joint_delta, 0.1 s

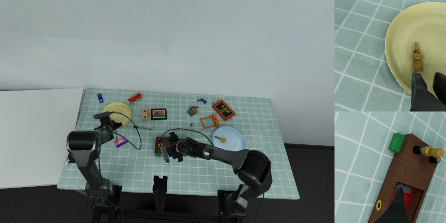R joints 57 96 -51 -19 20 -47, 231 11 93, 36 37 -86, 81 34 48, 58. L joints 4 102 -31 -26 -22 11, 366 362 39, 66 22 -72, 32 -95 0, 20. Camera -141 30 1025, 53 1 -85, 6 -100 3

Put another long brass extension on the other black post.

R500500500500500500501 L511539475542486465499
